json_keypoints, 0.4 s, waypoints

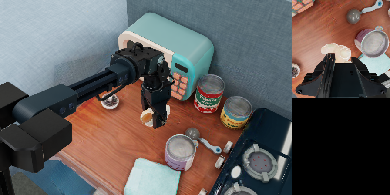R 342 17 91, -4 -9 -100, -40 -91 9, 38. Camera 67 -192 600, 47 39 -79, 64 -77 0
{"arm": {"points": [346.5, 27.7, 210.0, 353.5, 43.8, 87.9, 330.5, -9.1, 93.3]}}

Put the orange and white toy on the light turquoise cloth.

{"arm": {"points": [254.2, -47.4, 212.1, 254.5, -47.5, 91.7, 246.6, -65.8, 93.3]}}
